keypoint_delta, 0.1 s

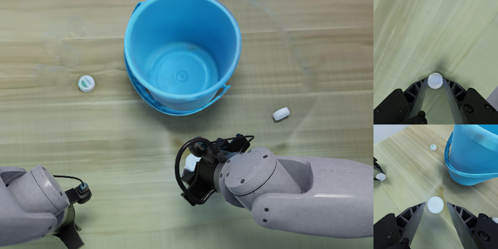R 17 988 200, -36 87 34, 68 0 73, 44. L -232 1079 101, 0 100 0, 60 0 -80, 31. Camera 1097, 0 97 26, 100 0 0

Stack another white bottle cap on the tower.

R501493498497500497504500503 L500491499496501505504501494
